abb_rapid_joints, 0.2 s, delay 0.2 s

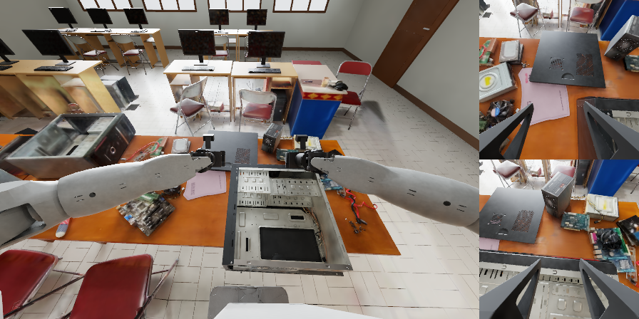R joints -62 -56 83 111 -108 -18 -55, 628 -186 244, 69 4 -73, 4 -100 -2, 63. L joints 68 56 -90 -110 110 14 -57, 632 190 243, 69 0 -72, 1 -100 0, 83. Torso joints -226. Base. Head 0 50. Camera 158 62 784, 65 0 -76, 1 -100 0
T_ROB_R: MoveAbsJ [-61.7,-56.3,82.5,110.8,-107.7,-17.8,-55.3], vmax, fine, tool0;
T_ROB_R: g_MoveTo 63.2;
T_ROB_L: MoveAbsJ [67.8,55.7,-89.9,-110.1,110.2,13.7,-57.1], vmax, fine, tool0;
T_ROB_L: g_MoveTo 83.4;
Set_torso [-226.2];
Set_base [0.0,0.0,0.0];
Set_head [0.0,49.7];

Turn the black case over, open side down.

T_ROB_R: MoveAbsJ [-61.7,-56.3,82.5,110.8,-107.8,-18.1,-55.3], vmax, fine, tool0;
T_ROB_R: g_MoveTo 63.7;
T_ROB_L: g_MoveTo 84.0;
Set_base [-13.9,-13.8,-0.4];
